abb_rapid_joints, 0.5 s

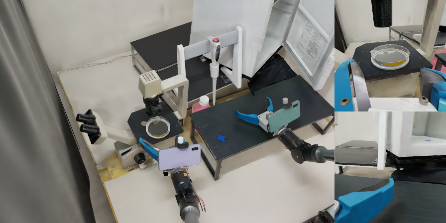R joints 0 88 -32 -1 -49 136, 495 -272 195, 100 0 -6, 1 -100 4, 127. L joints -23 89 -45 -27 -31 159, 494 140 199, 96 -20 -19, -21 -98 -1, 113. Camera -143 429 1214, 58 -28 -77, -44 -90 0
T_ROB_R: MoveAbsJ [0.2,88.1,-32.1,-0.7,-48.8,135.5], vmax, fine, tool0;
T_ROB_R: g_MoveTo 127.0;
T_ROB_L: MoveAbsJ [-22.8,88.9,-44.7,-27.4,-31.0,159.4], vmax, fine, tool0;
T_ROB_L: g_MoveTo 113.3;

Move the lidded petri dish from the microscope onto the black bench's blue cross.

T_ROB_L: MoveAbsJ [-23.1,88.4,-45.5,-28.1,-30.8,159.7], vmax, fine, tool0;
T_ROB_L: g_MoveTo 112.9;
